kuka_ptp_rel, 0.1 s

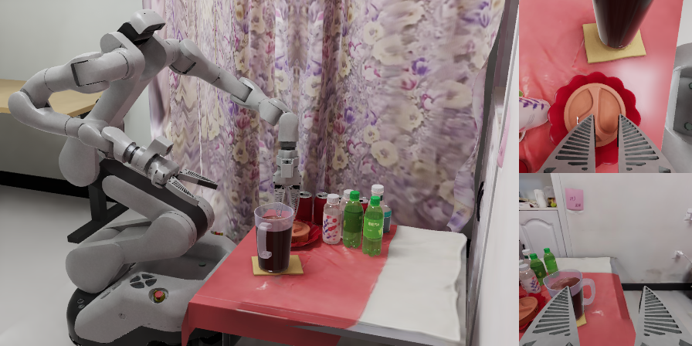R joints -127 3 8 -163 5 -17 5, 340 -257 297, 93 0 -37, 0 -100 0, 119. L joints 7 45 62 -108 -2 64 -59, 473 116 85, 7 -26 -96, -96 -27 0, 39. Camera 1035 -1660 930, -33 88 -34, 94 35 0

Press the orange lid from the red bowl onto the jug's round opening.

L: PTP_REL {A1 -0.43, A2 -0.31, A3 0.20, A4 0.75, A5 -0.41, A6 -0.98, A7 0.04}
L: GRIP(38.7)
